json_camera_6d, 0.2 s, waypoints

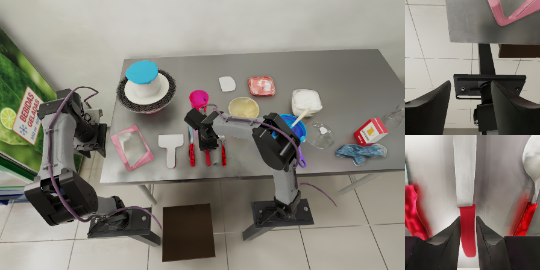R 21 63 975, -1 23 97, 100 -5 3, 18. L -381 67 788, -1 40 92, 100 -6 4, 50. Camera 890, 0 -52 -86
{"right": {"position": [0.021, 0.063, 0.975], "rotation": [-0.057, -0.971, 0.232, 0.998, -0.052, 0.026], "gripper": 0.018}, "left": {"position": [-0.381, 0.067, 0.788], "rotation": [-0.071, -0.913, 0.401, 0.997, -0.061, 0.037], "gripper": 0.050}}

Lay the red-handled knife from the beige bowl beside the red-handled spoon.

{"right": {"position": [0.024, 0.066, 0.977], "rotation": [-0.059, -0.969, 0.239, 0.998, -0.056, 0.015], "gripper": 0.000}, "left": {"position": [-0.380, 0.067, 0.788], "rotation": [-0.071, -0.913, 0.401, 0.997, -0.062, 0.035], "gripper": 0.050}}
